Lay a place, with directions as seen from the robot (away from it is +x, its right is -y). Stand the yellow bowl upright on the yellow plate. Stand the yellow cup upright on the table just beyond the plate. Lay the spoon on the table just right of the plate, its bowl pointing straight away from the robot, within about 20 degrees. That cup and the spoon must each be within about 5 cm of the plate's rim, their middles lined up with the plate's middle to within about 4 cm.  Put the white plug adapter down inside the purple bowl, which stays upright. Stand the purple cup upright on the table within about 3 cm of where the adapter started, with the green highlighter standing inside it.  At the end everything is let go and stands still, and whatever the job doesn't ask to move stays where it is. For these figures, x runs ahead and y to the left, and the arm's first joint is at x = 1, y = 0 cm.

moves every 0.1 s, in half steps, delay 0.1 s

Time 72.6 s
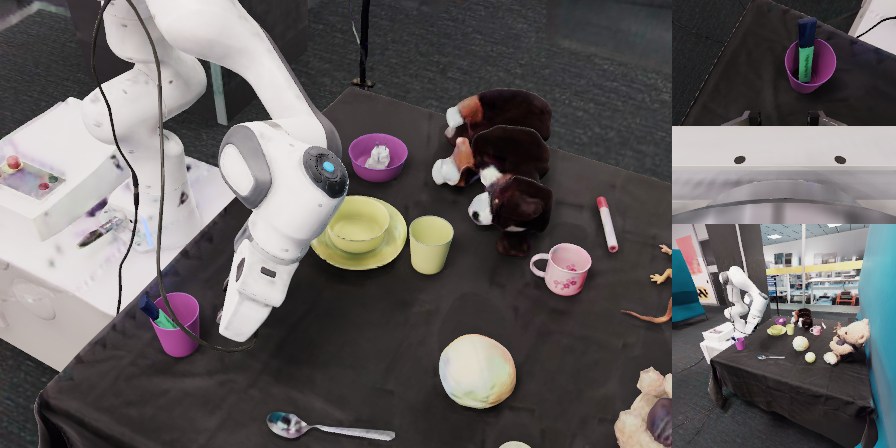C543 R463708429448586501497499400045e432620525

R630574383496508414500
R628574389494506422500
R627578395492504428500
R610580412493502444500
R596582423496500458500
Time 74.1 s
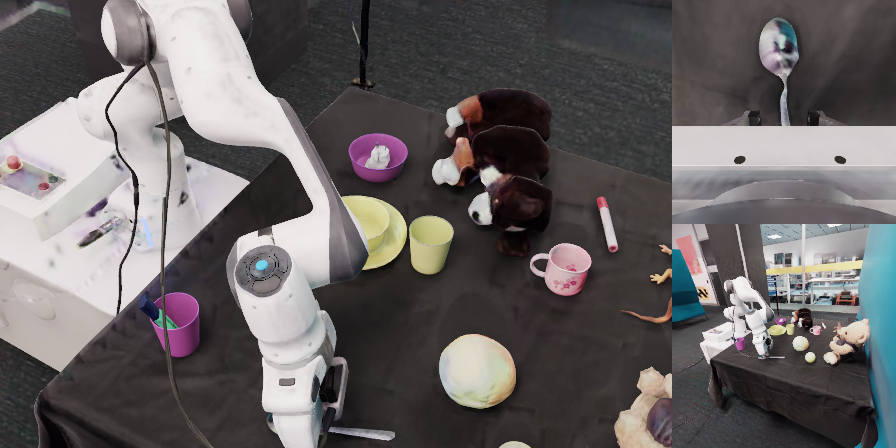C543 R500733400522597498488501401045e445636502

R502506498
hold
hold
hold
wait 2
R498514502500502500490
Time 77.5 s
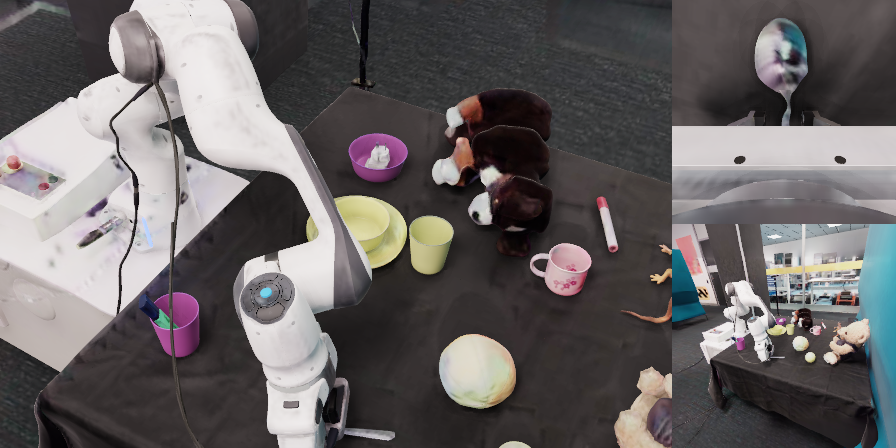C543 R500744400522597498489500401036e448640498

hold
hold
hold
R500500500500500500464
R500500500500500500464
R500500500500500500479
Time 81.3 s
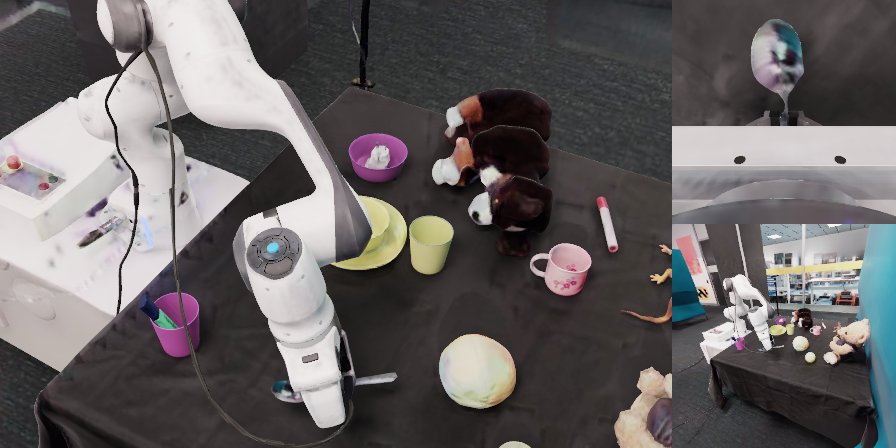C543 R502731412521598504524499403008e443631507

R478494617492384492493
R478494611492382492493
R480496607493382490493
R481496603495382488493
R483498601495382488493
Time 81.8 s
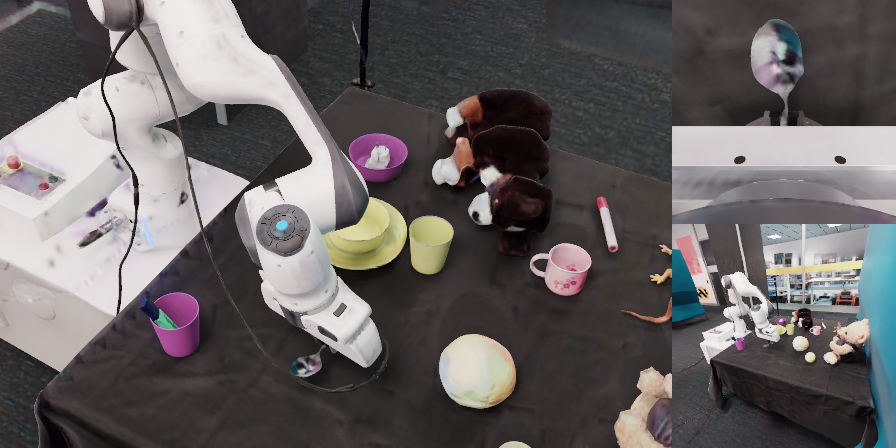C543 R501732432517597516582495443008e438626514

R483498601495382488493
R483498601497382488493
R483498605499384488493
R482496607501384486493
R482500613501386488493
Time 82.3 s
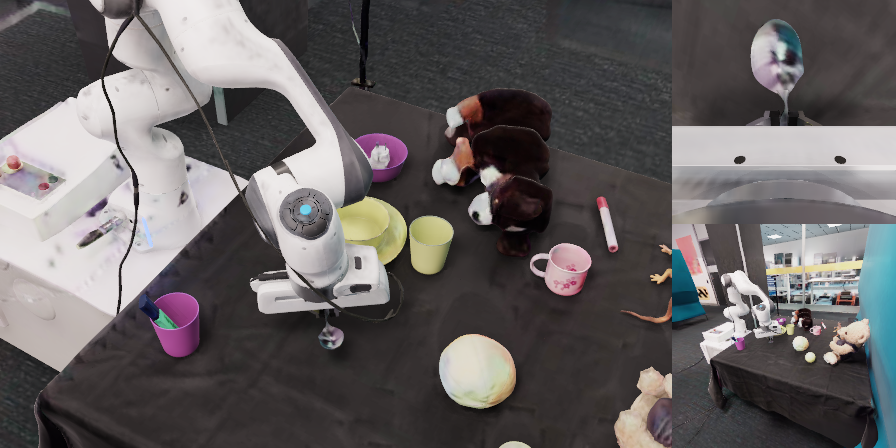C543 R501733449507597525599490512008e436623520

R482502617503388488493
R484508619503402490493
R484514619503416490493
R485528589502442492493
R485542561500462492493
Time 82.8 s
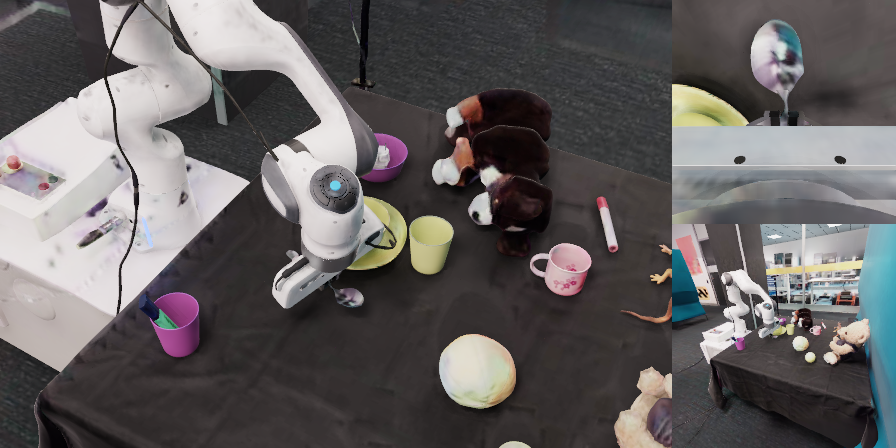C543 R500735466495596529576485563008e434620525

R488542531498478492493
R491540513496486492493
R496528504496492492493
R500520502496494494493
R502512502498494494493
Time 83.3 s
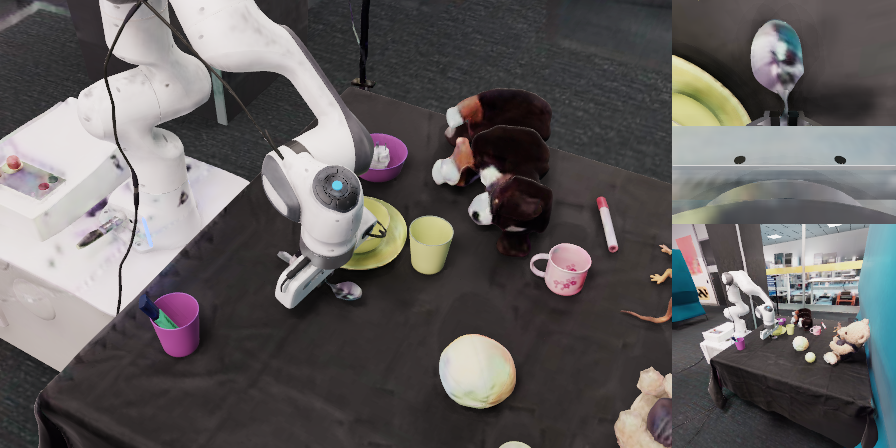C543 R498741474492595529566484573008e435620527

R502510502498494494493
R502508502498494494493
R502508502498496494493
R502508502498496494493
R502506502
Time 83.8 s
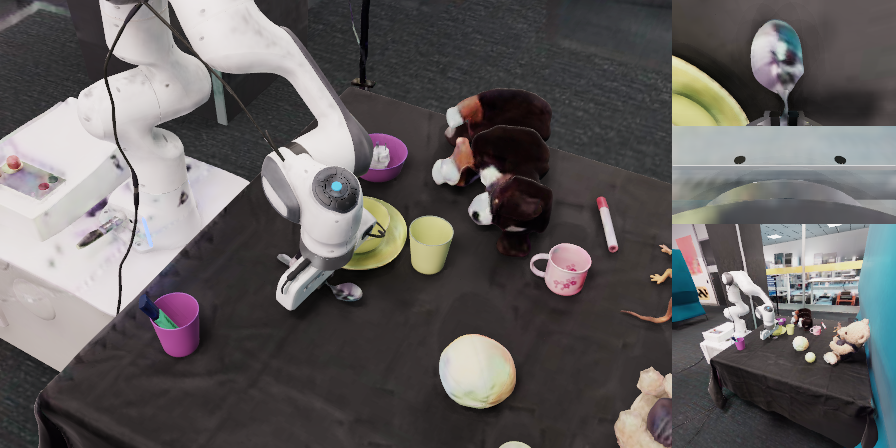C543 R498742474492596528565484574008e435620527

hold
hold
hold
hold
hold
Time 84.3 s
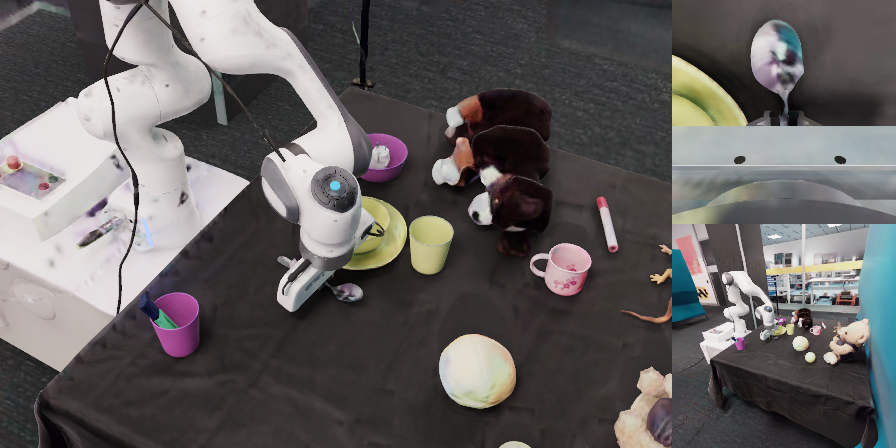C543 R498743474493596527564483575008e435620527

hold
R500498502500502500514
R500498502500500500512
R500498502500500500509
hold
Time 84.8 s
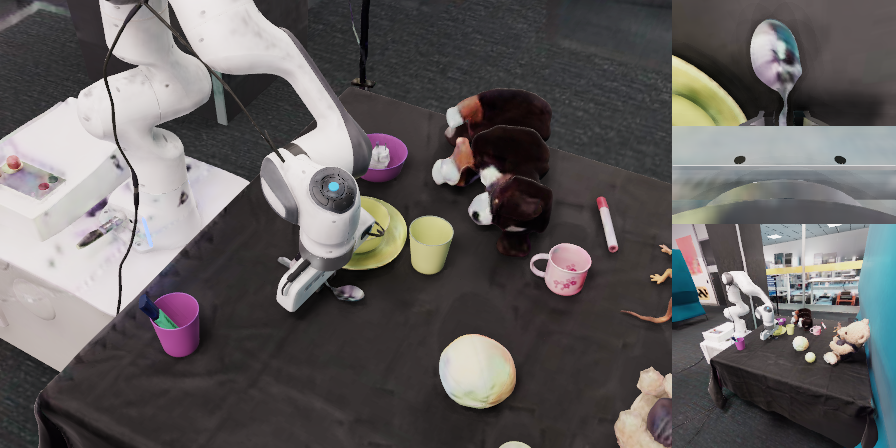C543 R498742474494596528564483575018e435620527

hold
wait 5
R500472496
R501448490
R501410484
R501380480
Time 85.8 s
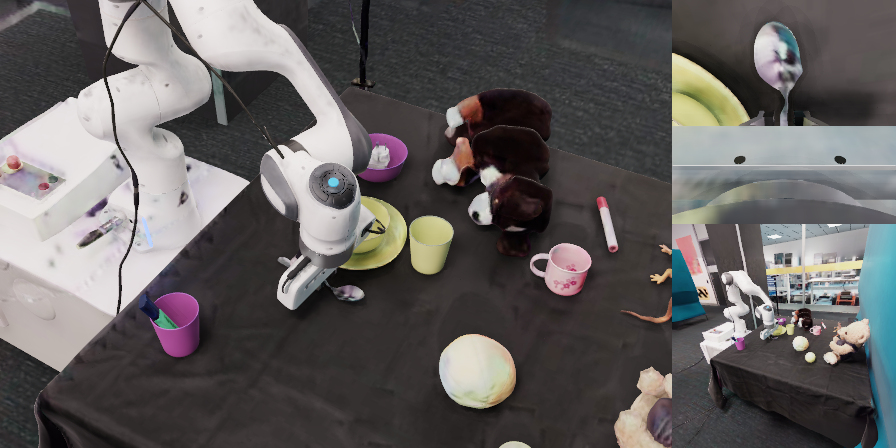C543 R499741474494596527564483575018e434620527

R501374478
R501378478
R499404480
R497426484502502506500
R495458488502502506500
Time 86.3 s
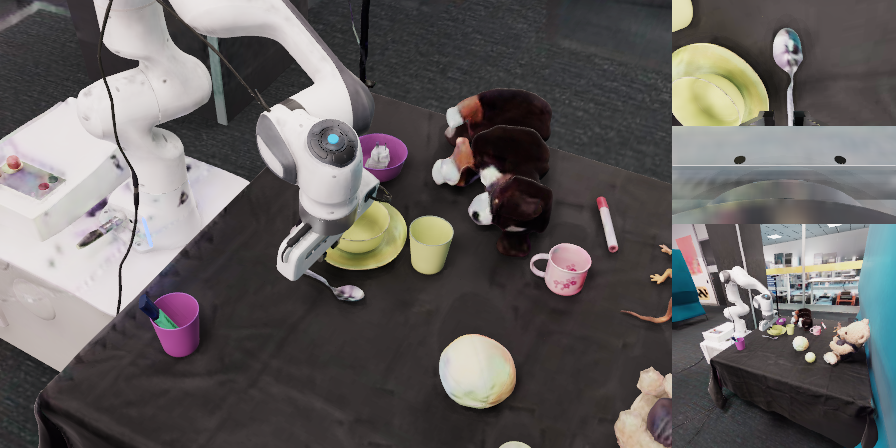C543 R500721471496596526563482575018e428617535

R493478490502502508500
R494492492502502508500
R494496492502502508500
R494496492502502508500
R494496492502502508500
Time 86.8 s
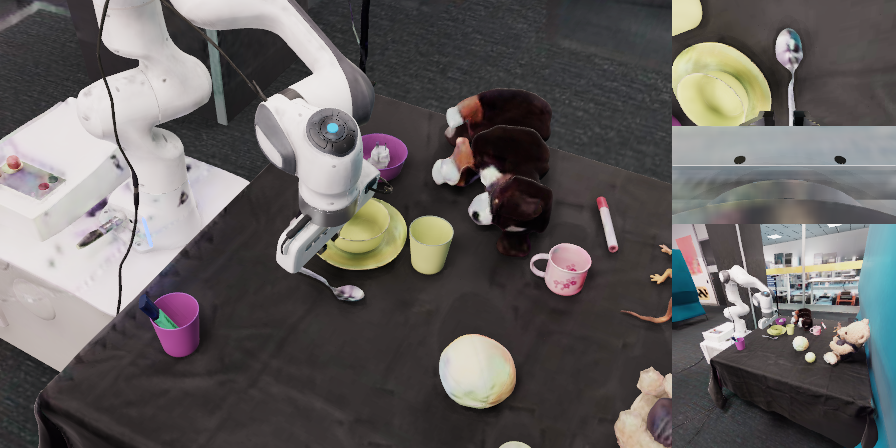C543 R500716470496596526563482575018e427617536

R496498492502502506500
R500500494
R502502496
R504504498
R504504498
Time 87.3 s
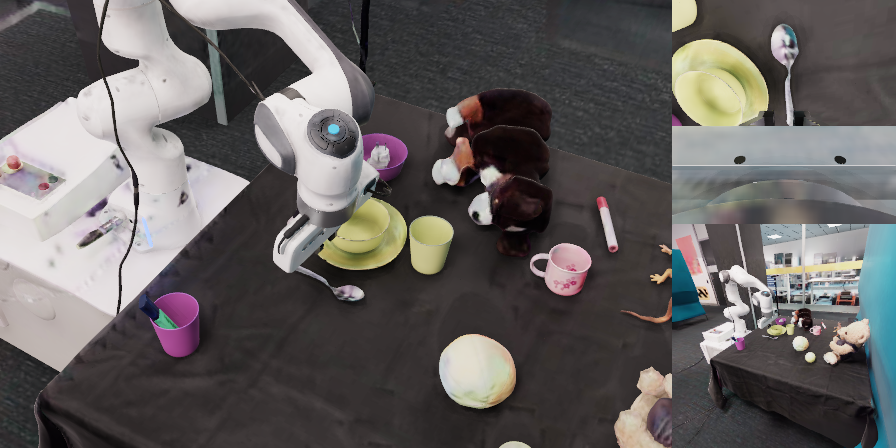C543 R499715469494596527564483575018e427617536

R504502500
hold
hold
hold
R498500502500500500540
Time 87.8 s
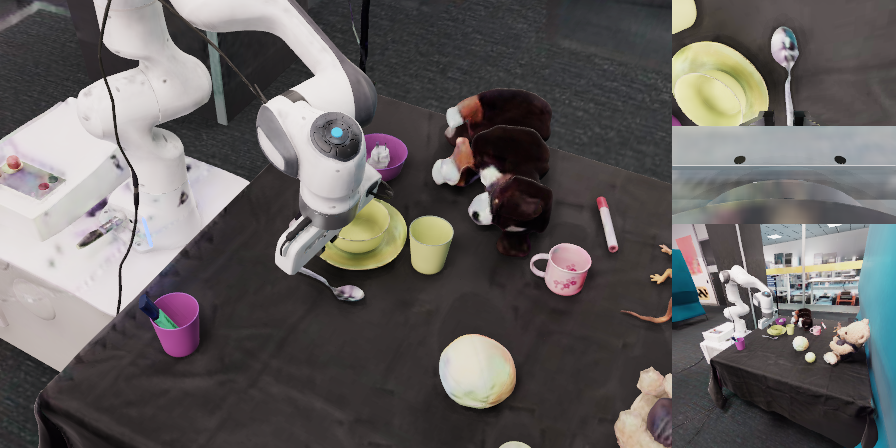C543 R499715469494596528564483575018e428617535

R498500502500500500540
R498500502500500500537
R498500502500500500517
R498500502500500500506
hold
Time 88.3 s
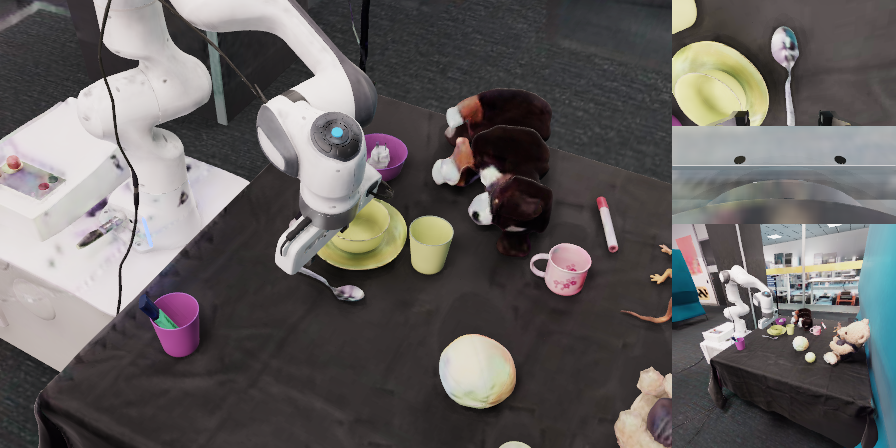C543 R499715469494596528564483575069e428617535

hold
hold
hold
hold
hold
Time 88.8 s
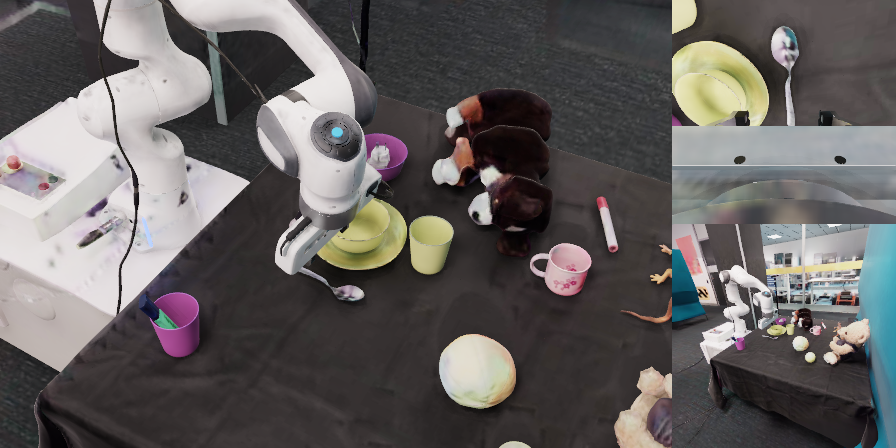C543 R499715469494596528564482575069e428617535

hold
hold
hold
hold
hold
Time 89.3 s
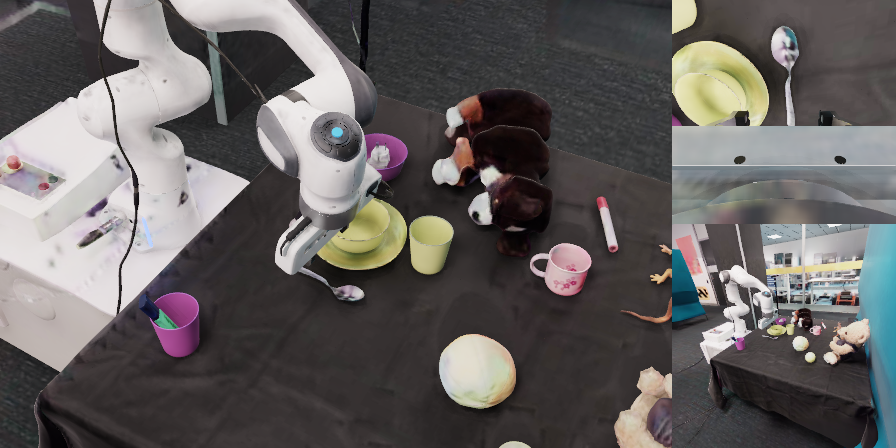C543 R499715469494596528564482575069e428617535

hold
hold
hold
hold
hold
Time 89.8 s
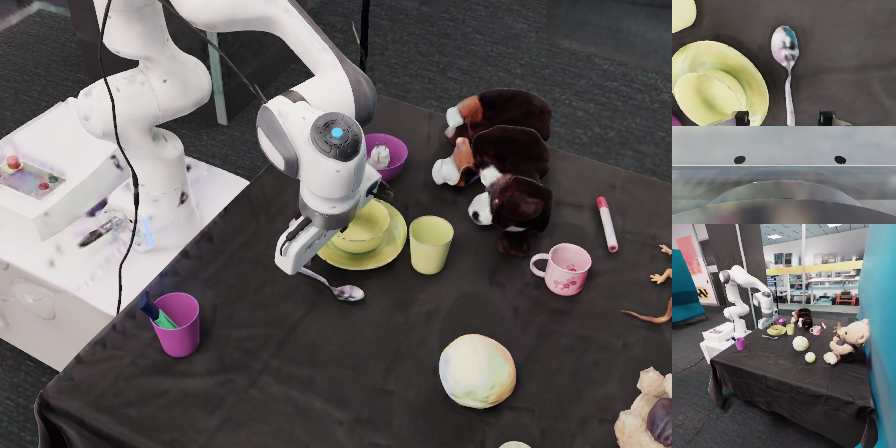C543 R499715469494596528564482575069e428617535

done
